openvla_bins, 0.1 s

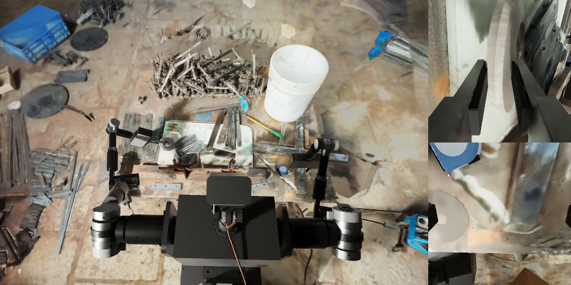R 462 152 1338, 1 50 87, 100 0 -1, 82. L -336 2 1522, 82 24 52, 57 -45 -69, 14. Camera 1364, -1 -51 -86

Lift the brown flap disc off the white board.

128 128 128 128 128 128 254 128 125 124 129 134 125 0
